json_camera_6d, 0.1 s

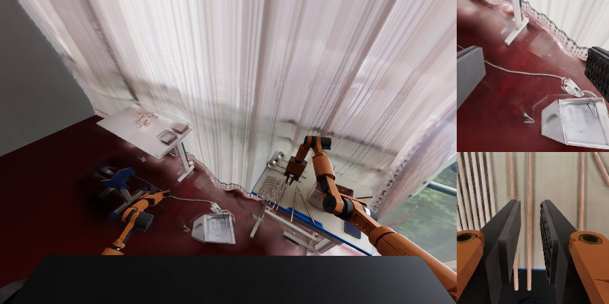R 364 180 935, 1 71 71, 85 36 -38, 15. L -393 229 928, -1 -5 100, 100 -2 1, 72. Base. Camera 883, -1 -71 -70
{"right": {"position": [0.364, 0.180, 0.935], "rotation": [0.523, -0.606, 0.599, 0.852, 0.363, -0.377], "gripper": 0.015}, "left": {"position": [-0.393, 0.229, 0.928], "rotation": [-0.017, -0.999, -0.049, 1.000, -0.017, 0.008], "gripper": 0.072}, "base": [0.000, 0.000, 0.000]}

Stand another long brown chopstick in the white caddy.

{"right": {"position": [0.364, 0.184, 0.938], "rotation": [0.523, -0.607, 0.598, 0.852, 0.364, -0.377], "gripper": 0.017}, "left": {"position": [-0.392, 0.229, 0.928], "rotation": [-0.016, -0.999, -0.050, 1.000, -0.016, 0.009], "gripper": 0.072}, "base": [0.000, 0.000, 0.000]}
